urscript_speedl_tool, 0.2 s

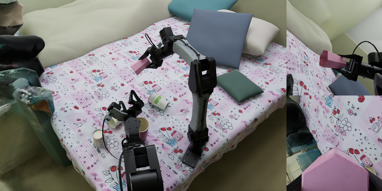R 2 664 908, -78 60 16, 57 79 -22, 54. L -73 660 636, -18 -24 95, 58 -81 -9, 93. Camera 901, 0 71 70, 100 0 0

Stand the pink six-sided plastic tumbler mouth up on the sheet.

speedl(in_tool([-0.126, -0.051, 0.019, 0.15, -0.33, 0.25]), a=5) # right
rq_move(120) # right
speedl(in_tool([0.009, -0.012, 0.070, -0.06, 0.09, -0.43]), a=5) # left
rq_move(15) # left
